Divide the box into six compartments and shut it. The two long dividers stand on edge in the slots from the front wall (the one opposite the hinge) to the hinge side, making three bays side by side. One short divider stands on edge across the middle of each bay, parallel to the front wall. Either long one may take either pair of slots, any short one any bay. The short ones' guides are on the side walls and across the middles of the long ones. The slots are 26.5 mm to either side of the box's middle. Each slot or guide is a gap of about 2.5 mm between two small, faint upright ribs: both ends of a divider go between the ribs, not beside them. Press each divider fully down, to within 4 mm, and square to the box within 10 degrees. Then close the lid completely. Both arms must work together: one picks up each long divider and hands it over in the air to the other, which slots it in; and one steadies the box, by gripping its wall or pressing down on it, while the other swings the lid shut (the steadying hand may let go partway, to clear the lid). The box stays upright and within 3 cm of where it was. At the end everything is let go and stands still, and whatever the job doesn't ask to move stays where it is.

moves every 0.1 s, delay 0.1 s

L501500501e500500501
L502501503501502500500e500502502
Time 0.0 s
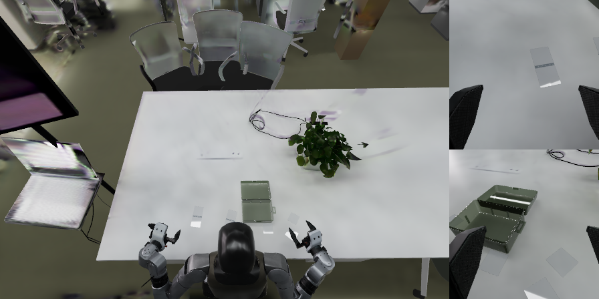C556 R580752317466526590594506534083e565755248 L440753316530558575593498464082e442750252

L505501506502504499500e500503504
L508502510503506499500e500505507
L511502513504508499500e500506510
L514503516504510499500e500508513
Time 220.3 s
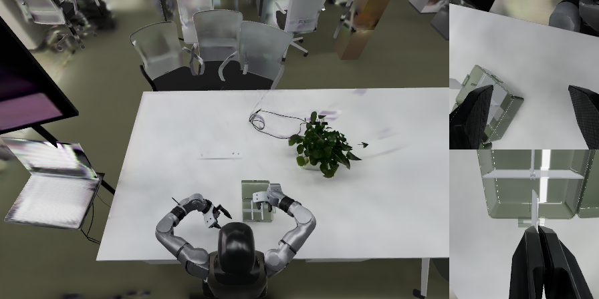C556 R555771344503600497503503600001e573707311 L501760319572558462430554452065e440726306

R501511500
R500511500
R500509500
R498506500
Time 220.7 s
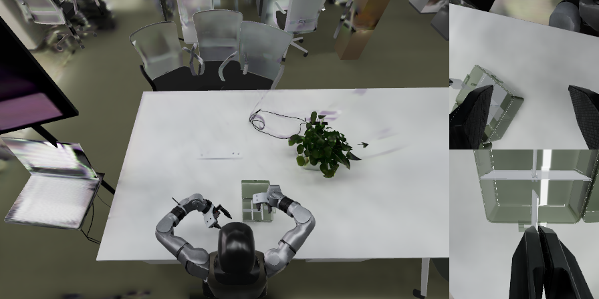C556 R555774344504600498503502600001e573709311 L501760319572558462430554452065e440726306

R497503500
R496502499501501500500
R496501499
R495501499
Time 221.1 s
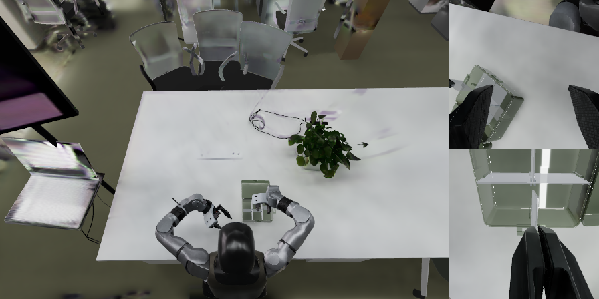C556 R554775345504600499503501600001e573709312 L501760319572558462430554452065e440726306

R496501500501500500500
R496501500501499501500
R497501499
R497501500
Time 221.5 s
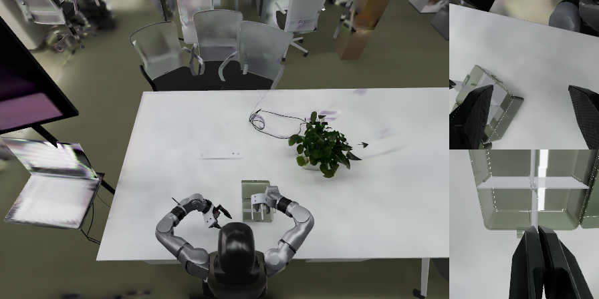C556 R553775345504600500503500600001e573709312 L501760319572558462430554452065e440726306

hold
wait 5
R500501500501501501500
R500501501501501502500
hold
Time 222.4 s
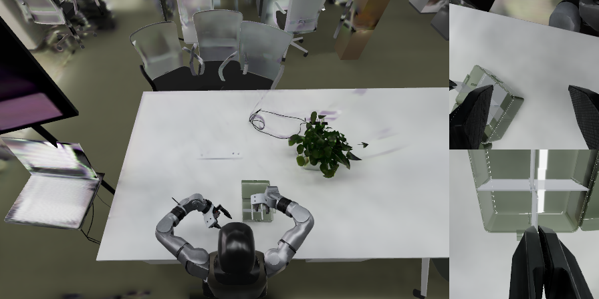C556 R553775345503600500504499600001e573709312 L501760319572558462430554452065e440726306

R500500501501501502500
R501500501500502503500
R501501501500501503500
R500501501500500503500
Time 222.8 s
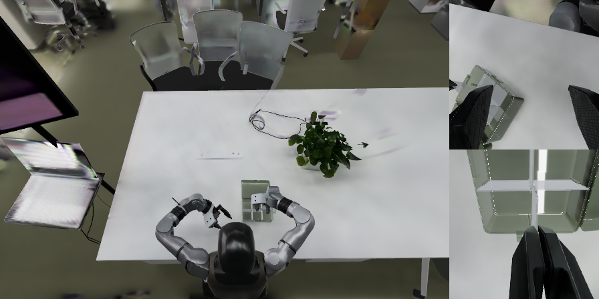C556 R553775345500600500505500600001e574710311 L501760319572558462430554452065e440726306

R500500500500499503500
R500500500500499506500
R501500500500499508500
R500501500500499509500
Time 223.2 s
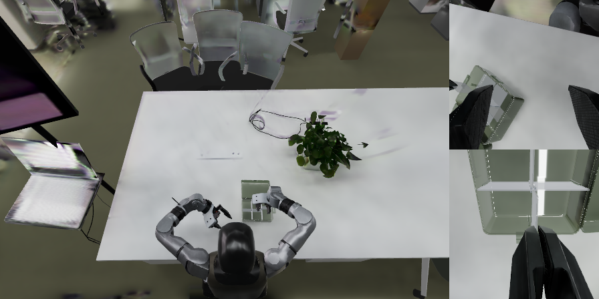C556 R554776345494600500504500600001e575710310 L501760319572558462430554452065e440726306

R499501500500499508500
R499501500501499507500
R499501501501500507500
R499502501501500506500
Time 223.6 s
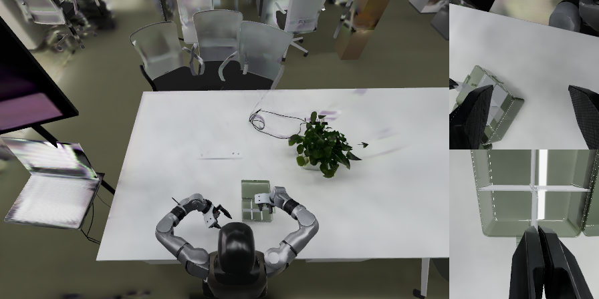C556 R554776345486599500503500600001e577711308 L501760319572558462430554452065e440726306

R499503501500500505500
R499501501500500503500
hold
hold
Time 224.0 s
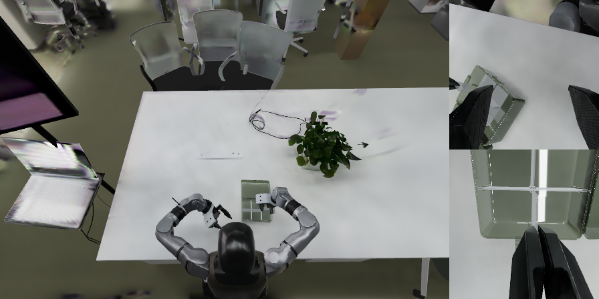C556 R554777345482598500504500600001e578712307 L501760319572558462430554452065e440726306

hold
R500499500501500502500
R502498499501501504500
R501501499501501503500
R500505499
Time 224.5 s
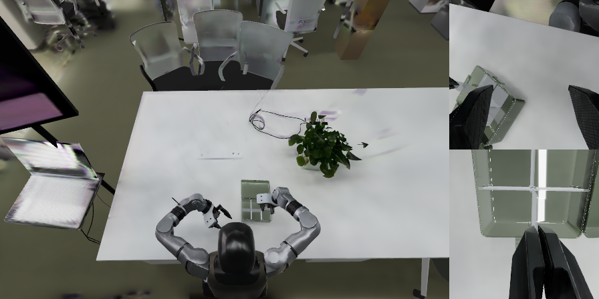C556 R554777345479598501504500600001e579712307 L501760319572558462430554452065e440726306

R499507500
R499507500
R500508500
R500509500
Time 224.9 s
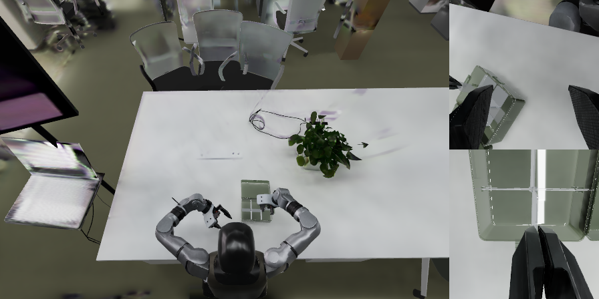C556 R554779345479598501505499600001e579713307 L501760319572558462430554452065e440726306

R500511500
R500513500
R501513500
R502511500
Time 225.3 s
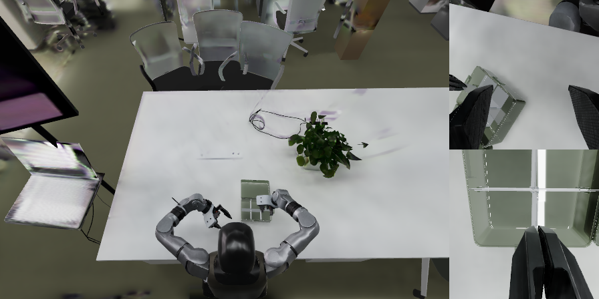C556 R553783345478598501505500600001e578715307 L501760319572558462430554452065e440726306

R502509499
R501509499
R501509499
R502507499
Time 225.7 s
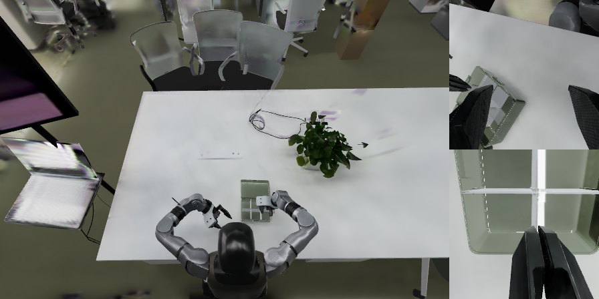C556 R553785345478598502505499600001e578716308 L501760319572558462430554452065e440726306

R502507499
R502508499
R502506499
R502504499
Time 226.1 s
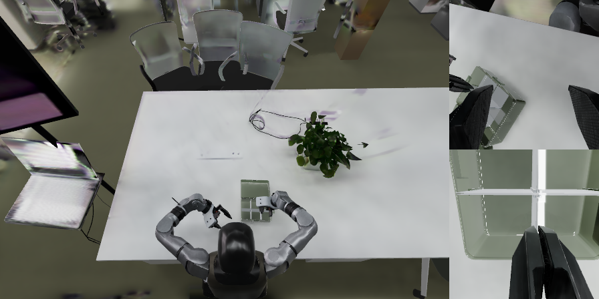C556 R553787345478597501505500600001e578717308 L501760319572558462430554452065e440726306

R502504498
R502504498
R502504498
R502504498
R502504498
R502503498
R502503498
R502503498
R502503498
R502503498
R502503498
R501502499500500499514
R501501499500500500512
R500495499499500500512
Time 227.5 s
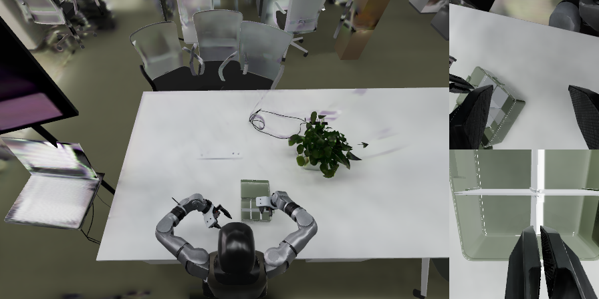C556 R554788345478598502505499600012e578717308 L501760319572558462430554452065e440726306

R499488500500500501505
R499485501500500500505
R499485501
R498490501
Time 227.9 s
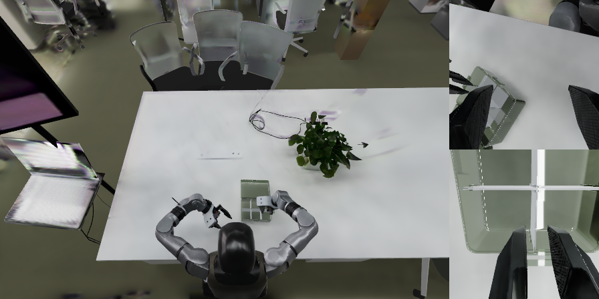C556 R554785345479598502504499600018e578716308 L501760319572558462430554452065e440726306

R499494501
R499495501
R498495501
R498495501
R499495502
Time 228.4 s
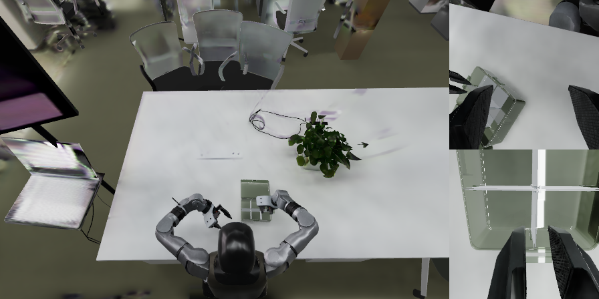C556 R554784345479598502504499600018e578715308 L501760319572558462430554452065e440726306

R499497501
R499498501
hold
hold
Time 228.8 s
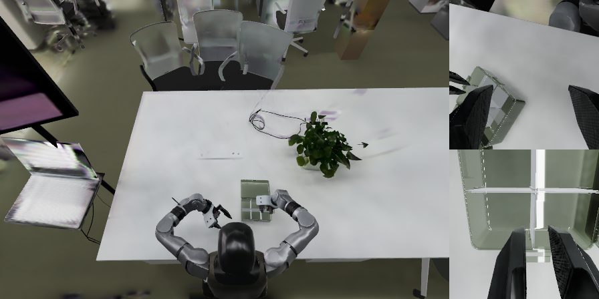C556 R553783345479598502504499600018e578715308 L501760319572558462430554452065e440726306

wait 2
R500489500
R500479500
R500476500
R499480498
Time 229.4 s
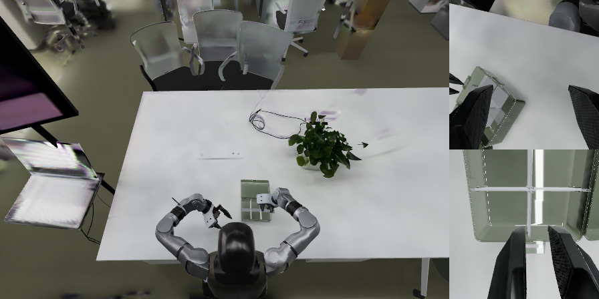C556 R554777346479598503505498600018e579713307 L501760319572558462430554452065e440726306

R492488510504505504513
R485494521509509509513
R481497529512512511507
R482497531513514512500
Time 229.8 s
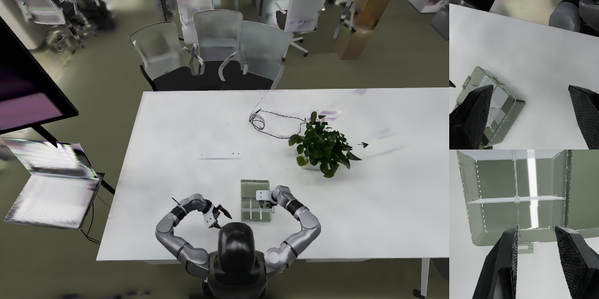C556 R549773351472595513513491599030e579712307 L501760319572558462430554452065e440726306

R484496531512515512500
R487495531512516512500
R489494530511517511500
R491493529510517511500
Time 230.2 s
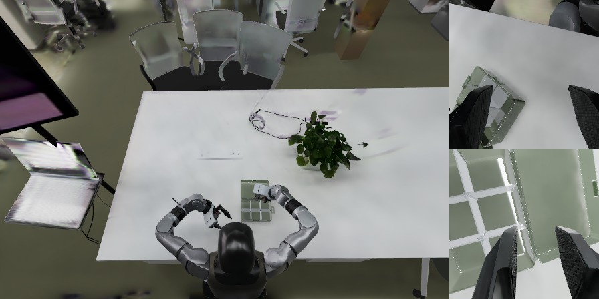C556 R544772362463587532533480592030e578715308 L501760319572558462430554452065e440726306

R494494527509518511500
R497494526509518510500
R500495524508519510500
R502496523507520510500
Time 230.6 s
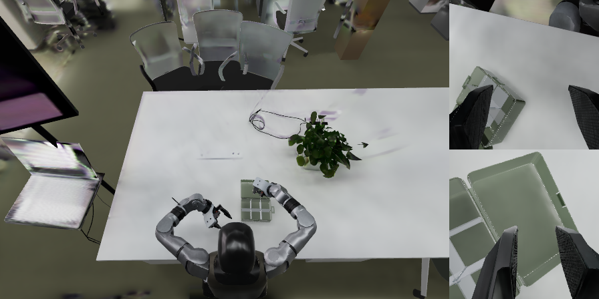C556 R543770370462578549555476580030e577717309 L501760319572558462430554452065e440726306

R505497521505520509500
R506497519504520509500
R509500517503521509500
R511502515503521509500
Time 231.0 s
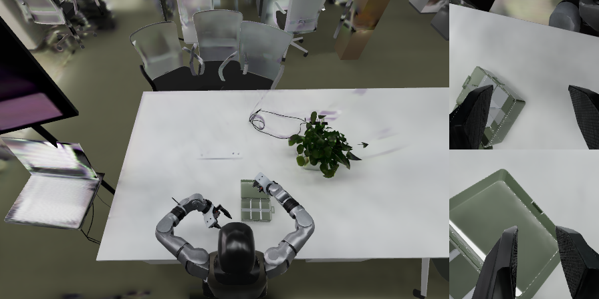C556 R545770377468572562575479563030e576720310 L501760319572558462430554452065e440726306

R513503512502522508500
R514504510501522507500
R514506507499521507500
R516508505498521507500
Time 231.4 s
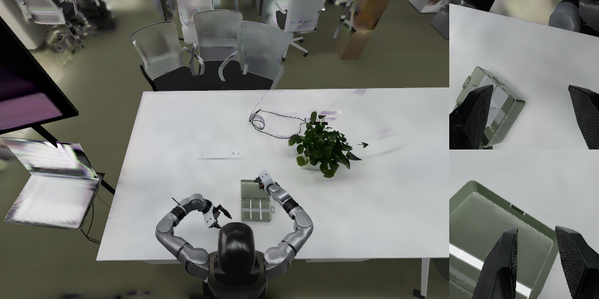C556 R549772381480569570590485541030e576723310 L501760319572558462430554452065e440726306

R518511502496521507500
R518512499496521507500
R517514496495520506500
R514513495495518505500
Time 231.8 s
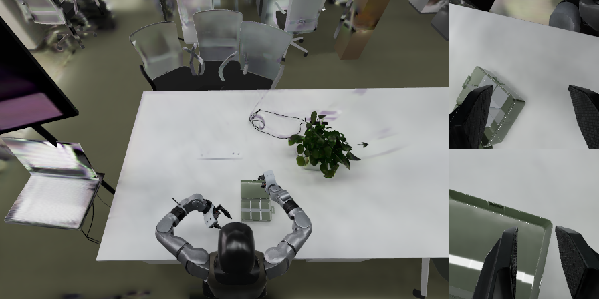C556 R556776380493572569598493517030e576726310 L501760319572558462430554452065e440726306

R511510496496514504500
R509509496496511503500
R507508496496509502500
R505508496497507502500e499512498
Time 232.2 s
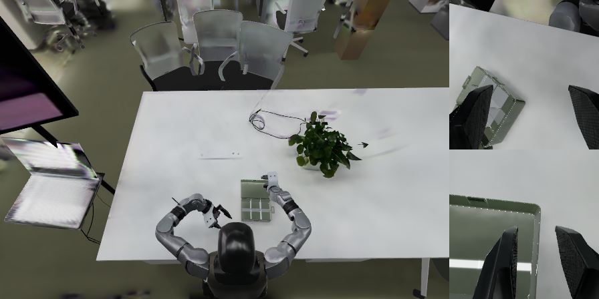C556 R559778379501575567600497503030e575728309 L501760319572558462430554452065e440726306

R505508495497506502500e499514497
R505505497498505501500
R505500499499505500500
R505504497498504500500
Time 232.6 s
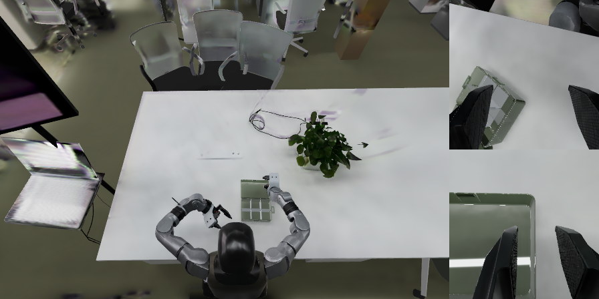C556 R561780378504577564600499496030e575731309 L501760319572558462430554452065e440726306

R503505496498503500500
R501504498
R499503498e499507499
R499503499e499507499
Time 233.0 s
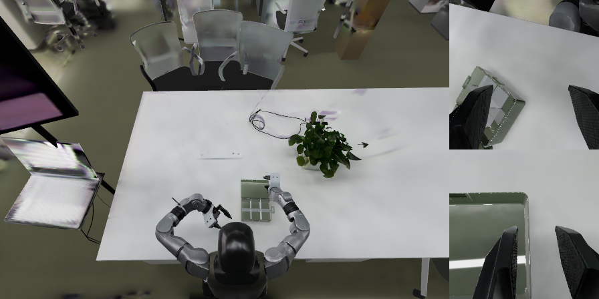C556 R562781377505578562600500493030e575732309 L501760319572558462430554452065e440726306

hold
hold
hold
L502499501499499499500e501500501
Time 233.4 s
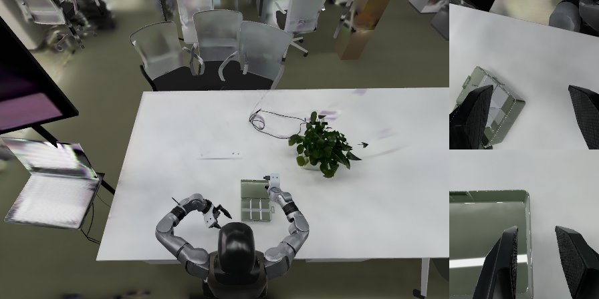C556 R562782377505578562600499493030e575733309 L501760319572558462430554452065e440726306

L508496502497497498500e502500502
L516492505494494496500e504499505
L525488507491491495500e507498508
L531485510487489494500e510497510
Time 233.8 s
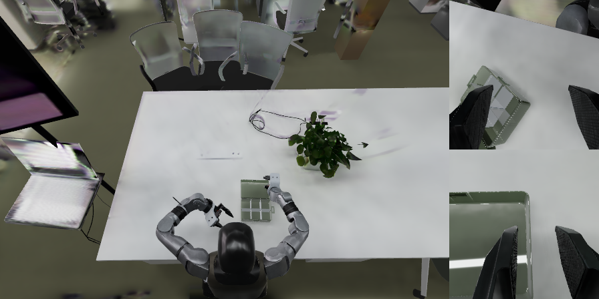C556 R562782377505578563600499493030e575733309 L505757321576554464436554446065e441726307

L535485512484486494500e512497512
L538487515482483496500e513496513
L538491516481481499500e515494513
L537496516480481502500e517492514
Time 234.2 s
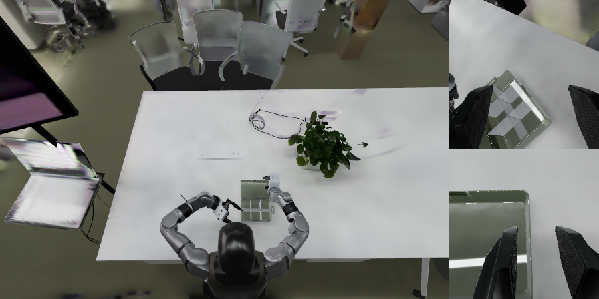C556 R562782377505578563600499493030e575733309 L518752326585543470451545426065e445724312

L534504516480480505500e518491514
L531512515480479509500e519490513
L525521512482480514500e519489512
L518528509484481518500e520488511
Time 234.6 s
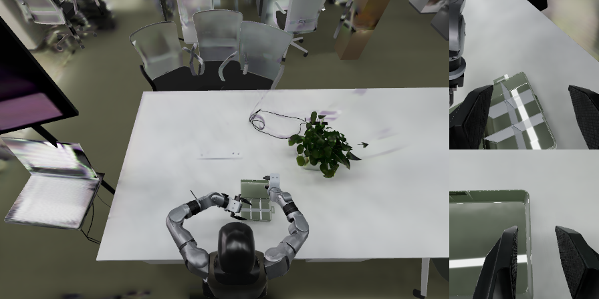C556 R562782377505578562600499493030e575733309 L530755331587545481468523408065e452721317

L510533506487482521500e519487509
L502536504490483523500e518487507
L494536502493485524500e517488506
L488534500495487524500e516488505
